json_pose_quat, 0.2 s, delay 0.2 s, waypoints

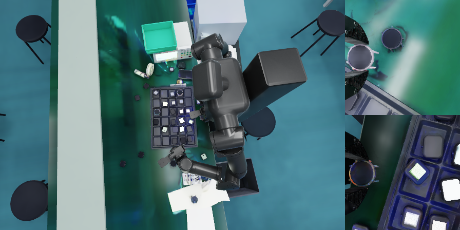R -28 -14 43, 0 -1 -100, 18 -98 1, 47. L 220 233 61, 0 0 -100, 41 -91 0, 45. Camera 266 296 1483, -4 -24 -97, -99 16 1
{"right": {"position": [-0.028, -0.014, 0.043], "rotation": [0.003, 0.996, 0.090, -0.002], "gripper": 0.047}, "left": {"position": [0.220, 0.233, 0.061], "rotation": [0.001, 0.978, 0.209, 0.002], "gripper": 0.045}}

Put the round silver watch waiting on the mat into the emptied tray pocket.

{"right": {"position": [-0.028, -0.012, 0.059], "rotation": [0.000, 0.996, 0.088, 0.000], "gripper": 0.040}, "left": {"position": [0.221, 0.233, 0.061], "rotation": [0.000, 0.977, 0.211, 0.002], "gripper": 0.039}}
